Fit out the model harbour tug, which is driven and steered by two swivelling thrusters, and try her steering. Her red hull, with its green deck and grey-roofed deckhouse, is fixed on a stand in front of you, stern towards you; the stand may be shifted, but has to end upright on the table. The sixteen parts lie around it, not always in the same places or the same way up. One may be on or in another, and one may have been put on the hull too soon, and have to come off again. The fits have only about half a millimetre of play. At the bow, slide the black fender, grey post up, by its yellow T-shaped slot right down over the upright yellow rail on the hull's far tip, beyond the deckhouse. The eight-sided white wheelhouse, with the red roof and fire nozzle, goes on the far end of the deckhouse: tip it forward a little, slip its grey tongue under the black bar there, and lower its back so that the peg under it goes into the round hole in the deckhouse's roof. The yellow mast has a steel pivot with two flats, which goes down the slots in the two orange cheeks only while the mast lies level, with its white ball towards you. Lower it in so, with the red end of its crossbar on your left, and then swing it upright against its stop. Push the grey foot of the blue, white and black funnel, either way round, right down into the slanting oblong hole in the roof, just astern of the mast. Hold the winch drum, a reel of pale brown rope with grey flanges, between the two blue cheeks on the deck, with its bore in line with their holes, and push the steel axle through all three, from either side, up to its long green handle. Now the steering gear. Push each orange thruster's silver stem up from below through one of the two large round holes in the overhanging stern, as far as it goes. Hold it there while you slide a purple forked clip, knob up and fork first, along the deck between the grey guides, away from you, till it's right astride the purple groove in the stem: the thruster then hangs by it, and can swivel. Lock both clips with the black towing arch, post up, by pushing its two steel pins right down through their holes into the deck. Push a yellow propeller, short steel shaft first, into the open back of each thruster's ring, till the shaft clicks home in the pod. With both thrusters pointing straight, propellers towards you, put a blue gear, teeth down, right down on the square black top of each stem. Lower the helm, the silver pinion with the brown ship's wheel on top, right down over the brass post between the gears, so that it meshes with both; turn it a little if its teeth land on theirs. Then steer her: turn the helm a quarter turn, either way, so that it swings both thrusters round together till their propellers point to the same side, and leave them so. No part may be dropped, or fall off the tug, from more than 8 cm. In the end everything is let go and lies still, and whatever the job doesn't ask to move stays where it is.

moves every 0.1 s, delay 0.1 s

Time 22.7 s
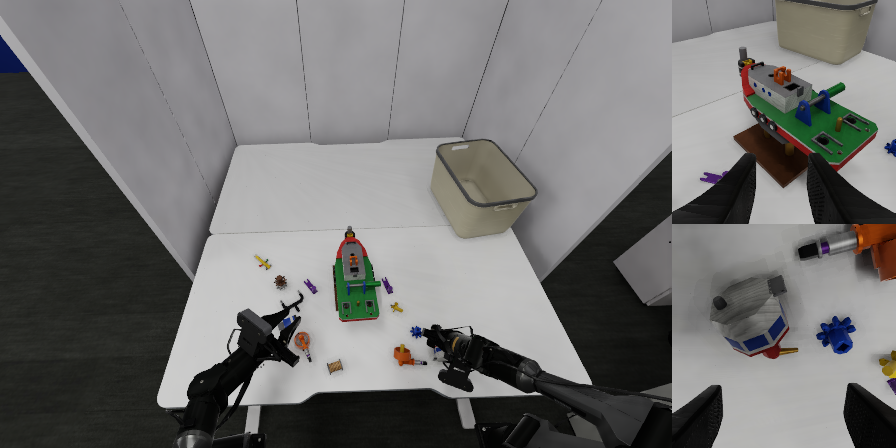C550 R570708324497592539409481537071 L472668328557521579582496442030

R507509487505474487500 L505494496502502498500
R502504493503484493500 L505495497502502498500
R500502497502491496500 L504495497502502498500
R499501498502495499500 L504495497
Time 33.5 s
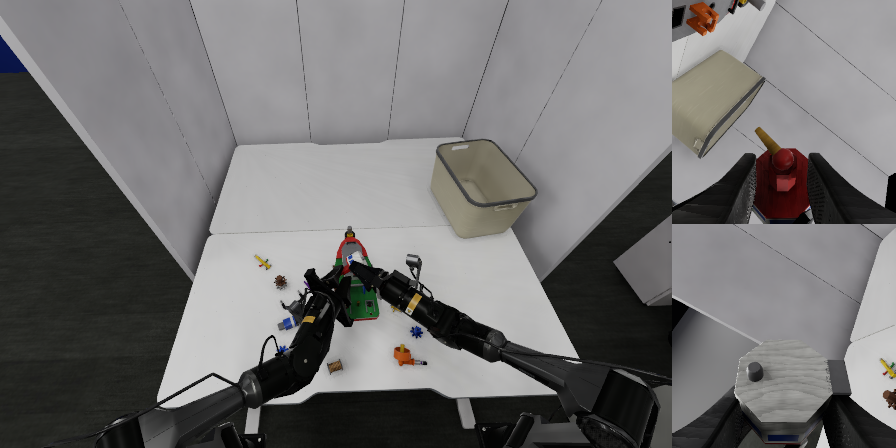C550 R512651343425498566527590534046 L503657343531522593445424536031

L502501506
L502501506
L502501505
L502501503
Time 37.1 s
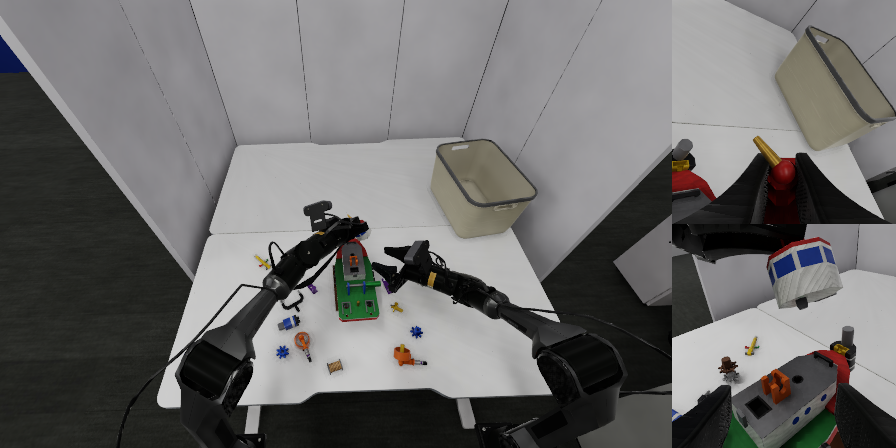C550 R531674366418518555557515580061 L508655388551534579578443474016

R508514506502498494500 L502528505504528533490
R505508504 L496529503503523528490
R504506503 L493528501501519522490
R504506504 L495524500500511512490
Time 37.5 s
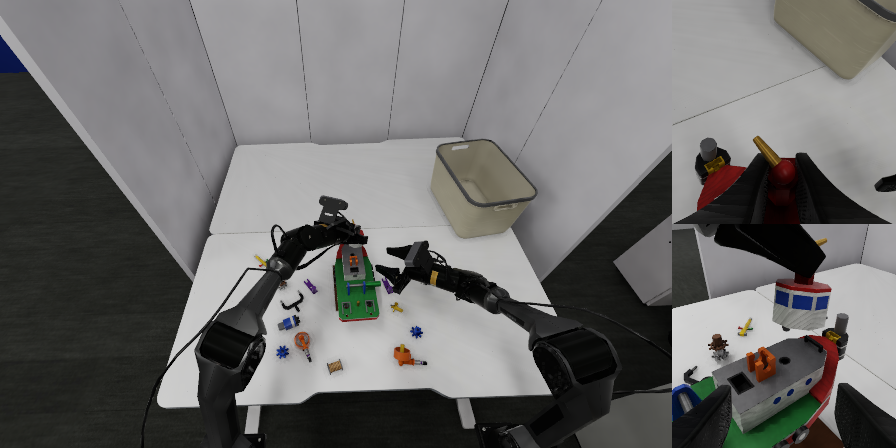C550 R533677368418522552555508583061 L510664391557550565582472450016

R504507504 L498520499500506505490
R503506503 L501511499
R502504502 L502507498
R501502501 L502500499500498496490
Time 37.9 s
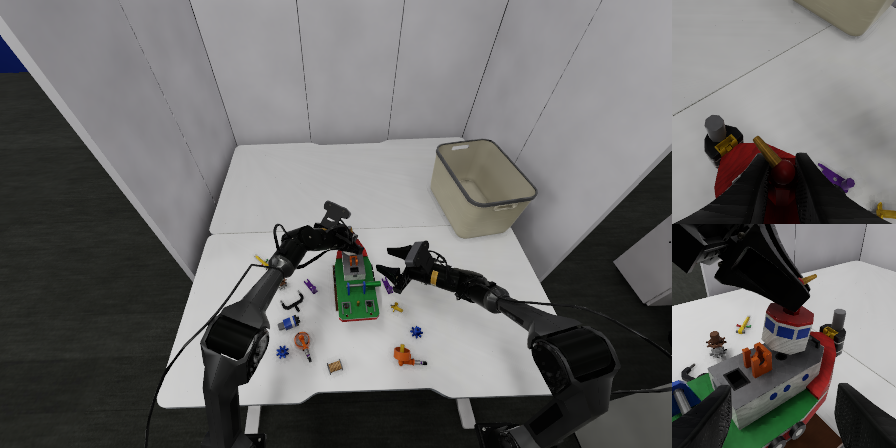C550 R534678368418523552555508583061 L509674391557558558578484440016

L502495500500498495490
L502493500499498495490
L502492500499498495490
L502492500499498496490
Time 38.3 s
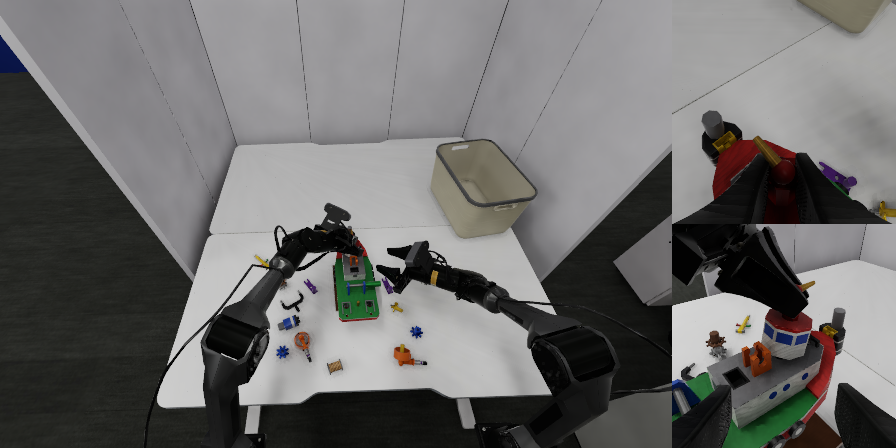C550 R534678368418523553555508583061 L509676391557558558578484439016

L502492500499498496490
L502492500499498496490
L501493500500498497490
L501494500
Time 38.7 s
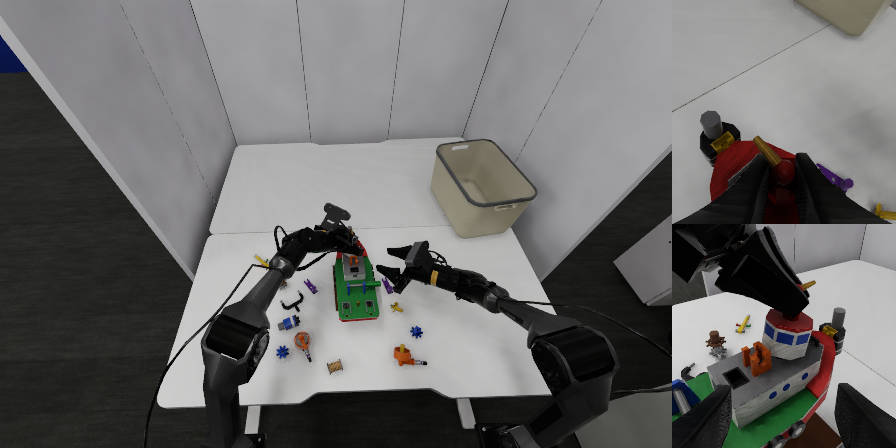C550 R534678368418523553555508583061 L509675391558558558578482440016

L500494500
L500495500
L500496500
L500497500
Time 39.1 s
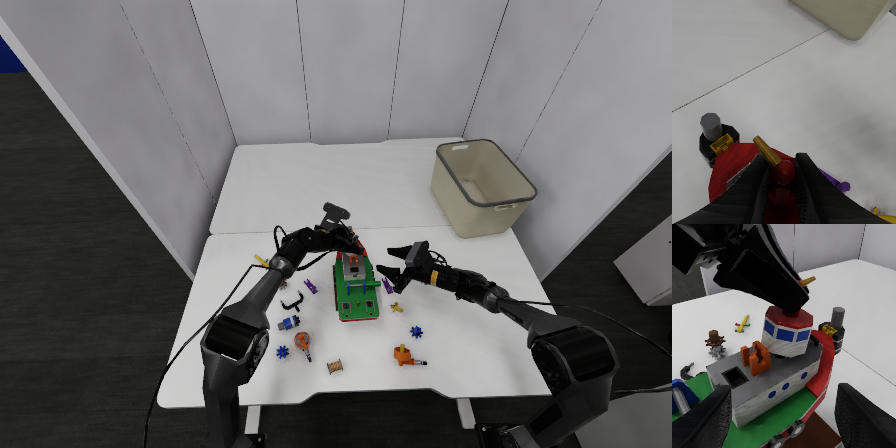C550 R534678368418523553556508583061 L509674391558557559579481441016

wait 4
L500501500
L500502500
L500503500
L500504500499501500490
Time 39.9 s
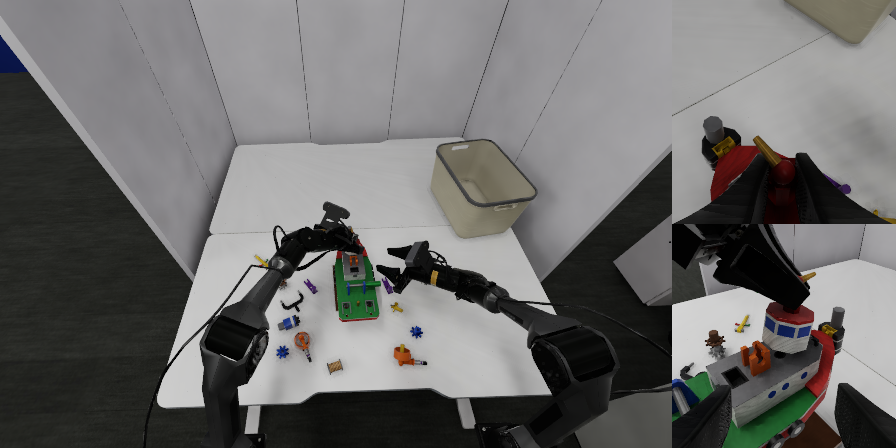C550 R534678368418523553556508583061 L509674391558556559579481441016

L501506499
L501507499
L502508499
L502509499498501501490
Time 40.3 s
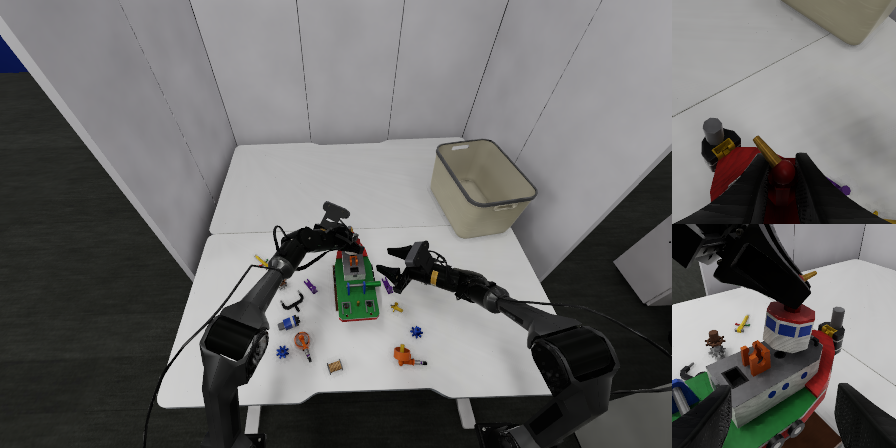C550 R534678368418523553556508583061 L509673391558556559579481441016

L501509499
L501509499
L501509499
L501509499
L500509499
L500508499
L500506499
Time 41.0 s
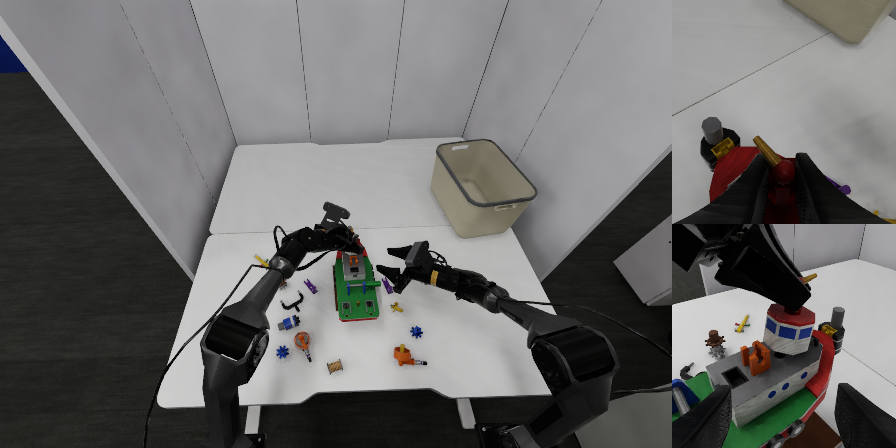C550 R534678368418523553556508583061 L509674391558556559579481441016

L500504499
L501502499
hold
hold
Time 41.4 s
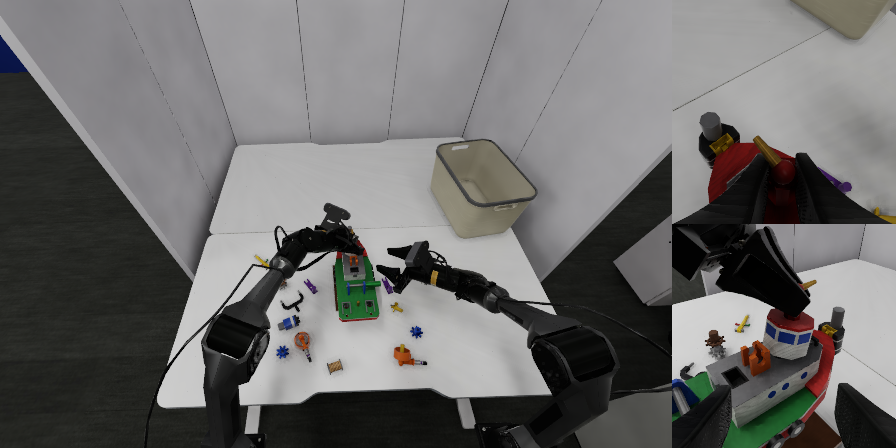C550 R534678368418523553556508583061 L510675391558557558578481441016

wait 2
L499501500
L499503501499499500490
L499502501
L500501502
L500501503
L499501504501500500490
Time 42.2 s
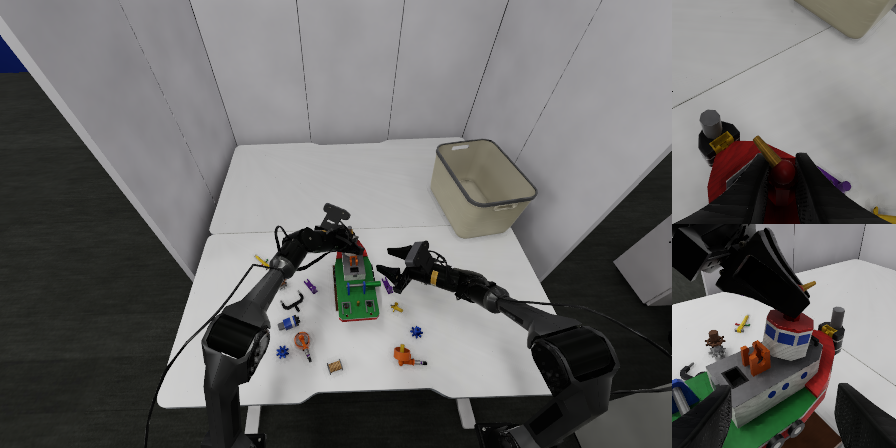C550 R534678368418523553556508583061 L509676391557558558579480442016

L500501504
L500501505
L499501506
L499501507
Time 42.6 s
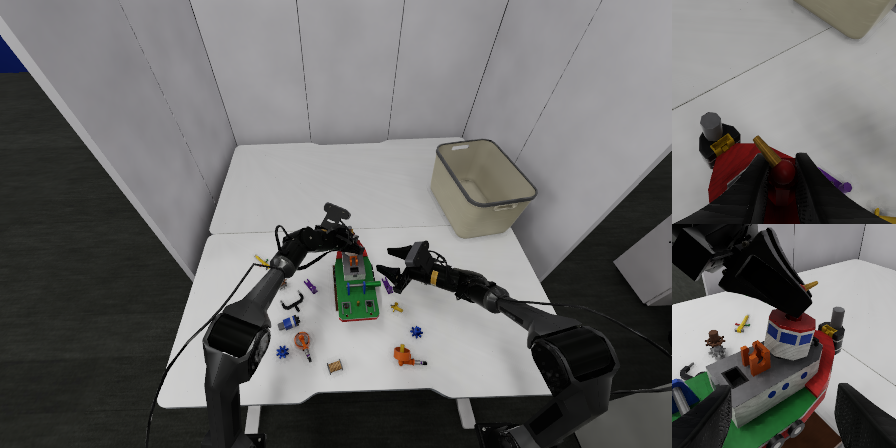C550 R534678368418523553556508583061 L510676392557558558579480442016

L499501505503499499490
L499501504504498498490
L500500500500500500490
L500500500
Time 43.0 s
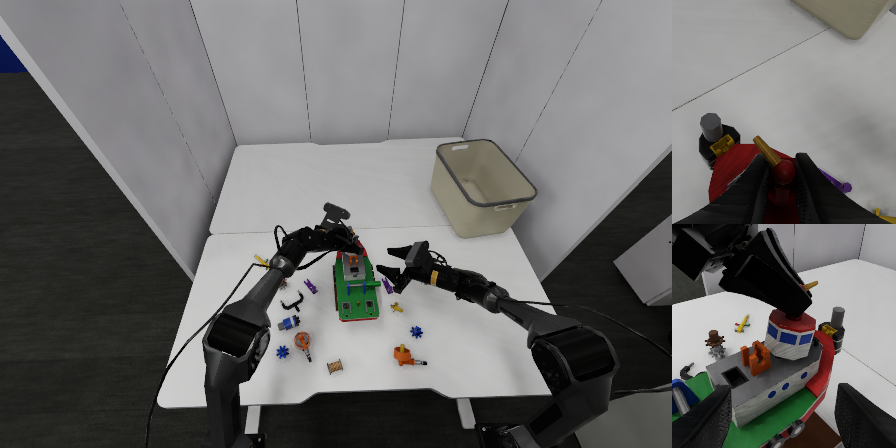C550 R534678368418523553556508583061 L510676392558557558578480441016

hold
hold
hold
hold
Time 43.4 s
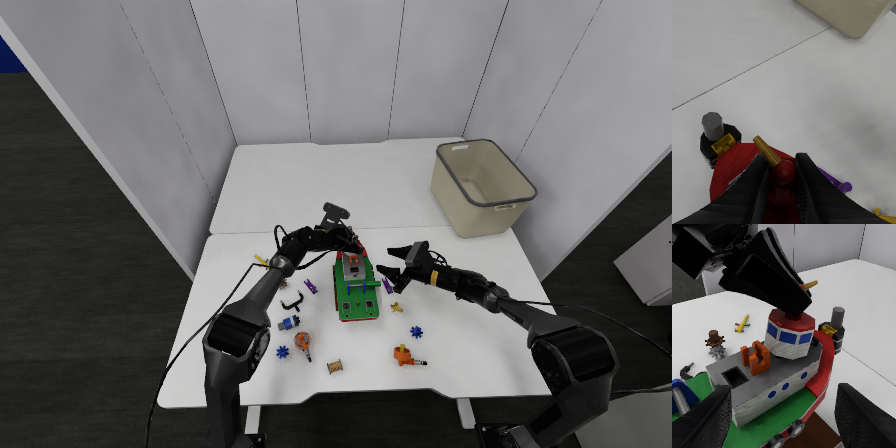C550 R534678368418523553556508583061 L509676392558558558579480441016

L501500499
L501499498501501500490
L501500498
L501500498
L500500498
L500500498
L500500498
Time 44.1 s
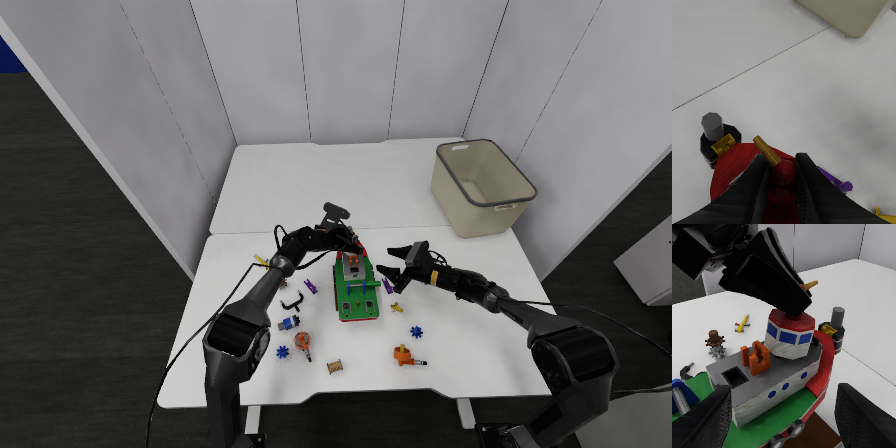C550 R534678368418523553556508583061 L509676392558558558578481441016

L500500498
hold
hold
hold
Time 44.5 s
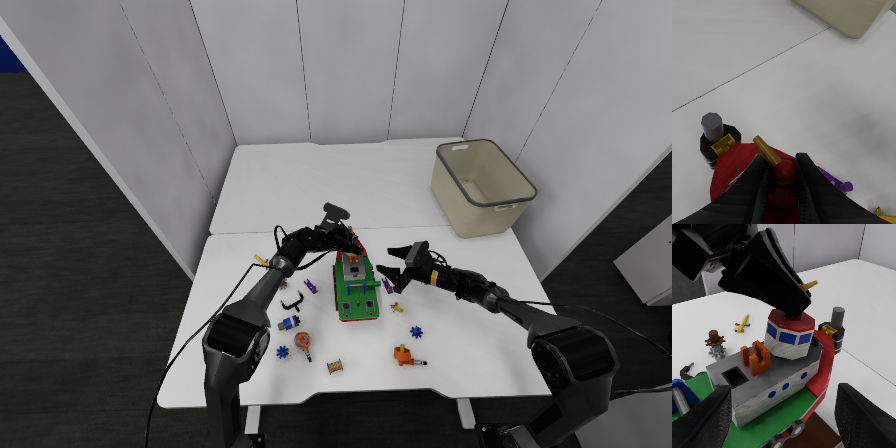C550 R534678368418523553556508583061 L509676392558557558578481441016

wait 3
L501501500
L501502501
L501502500
hold
L500502501
L500502503
L500502504
L499502505500499500490
L500502506
L500501508
L500501506502498499490
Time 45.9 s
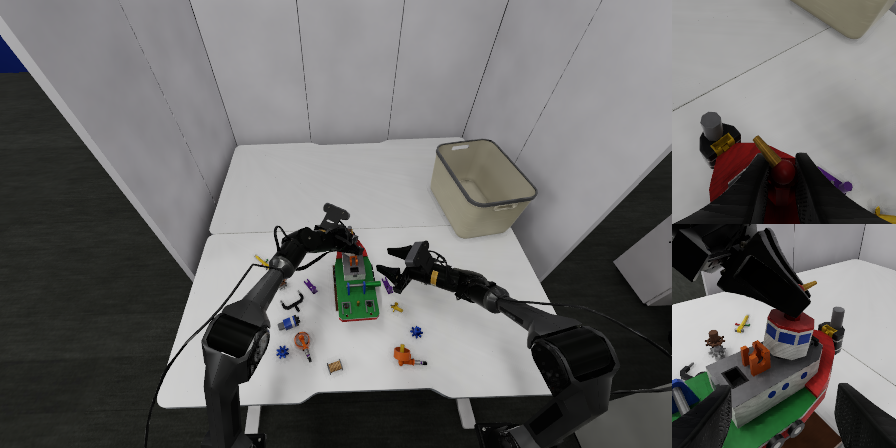C550 R534678368418523553556508583061 L509676392558557558578481441016

L500501503503498498490
L499502502506498499490
L500502500507498500490
L500503499508499501490
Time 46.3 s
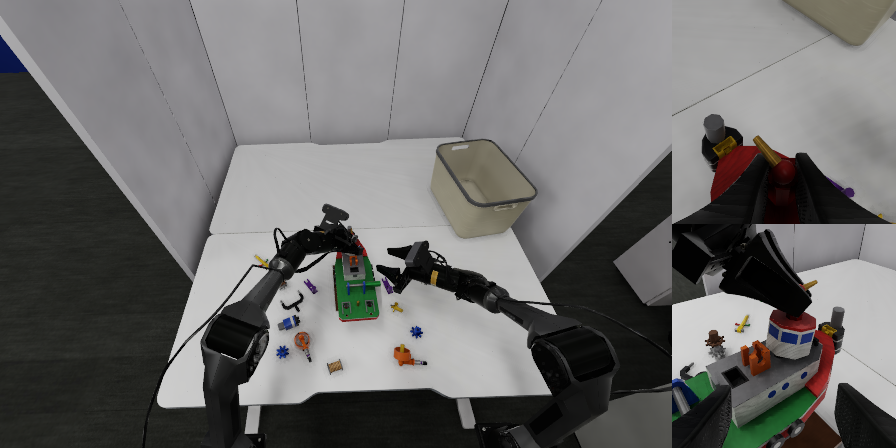C550 R534678368418523553556508583061 L509676392558554561579481442016

L501503498509499501490
L501503498509500501490
L501505497510500502490
L501506497510500502490
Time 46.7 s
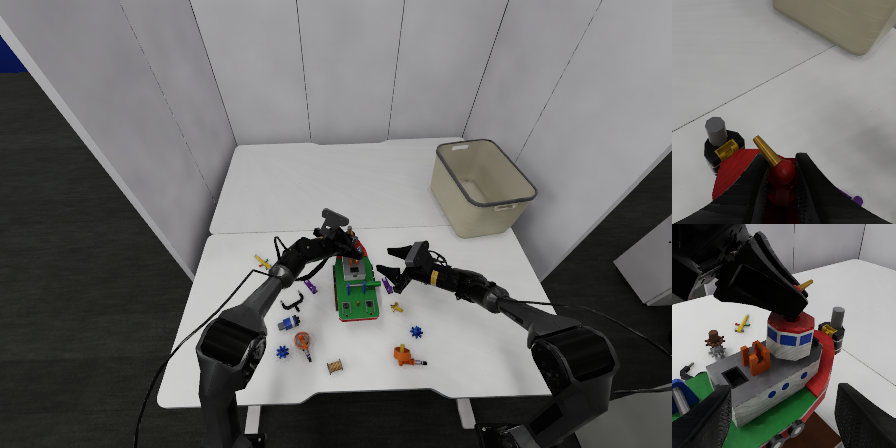C550 R534678368418523553556508583061 L509675391558548566580486441016

L501507496510501503490
L501508495508502504490
L500500500500500500490
L500500500500500500490
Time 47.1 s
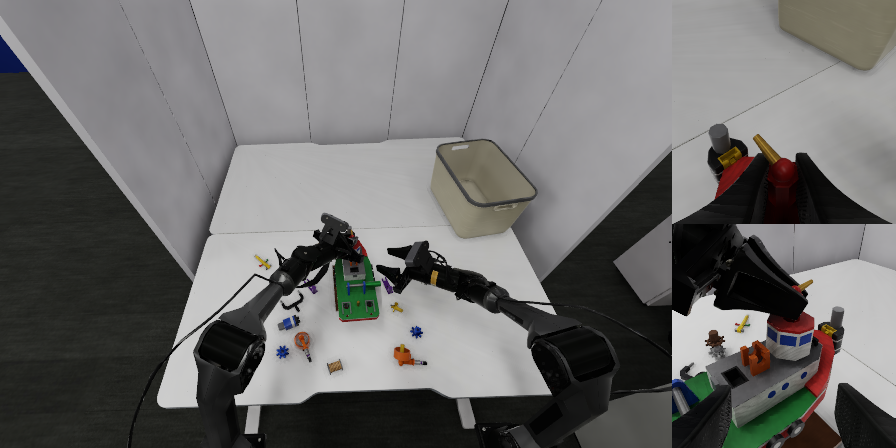C550 R534678368418523553556508583061 L509675391557541571581489442016

hold
hold
hold
hold
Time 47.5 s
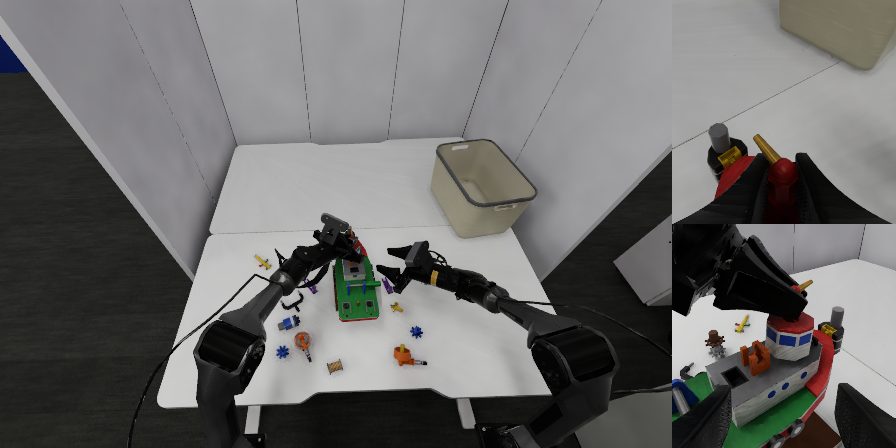C550 R534678368418523553556508583061 L509675391557542571581489442016

L500501498
L500500497
L500501498
L500502499
L500503499
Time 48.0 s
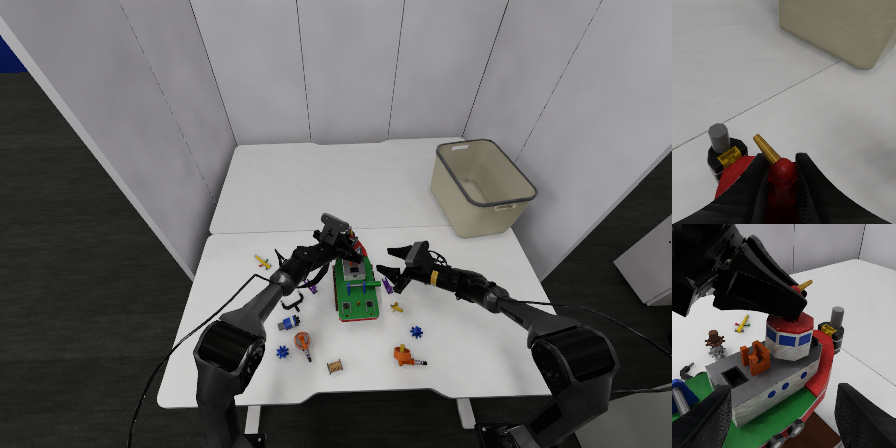C550 R534678368418523553556508583061 L509675391557542571581489442016

L500504499
L500506498
L500506498
L500508498
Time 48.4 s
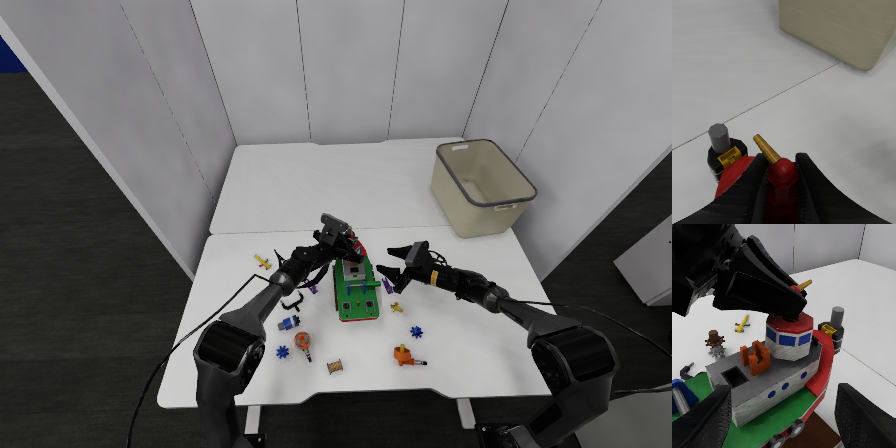C550 R534678368418523553556508583061 L509675391557541571581489442016

L500509498
L500509498
L500510498
L500510498
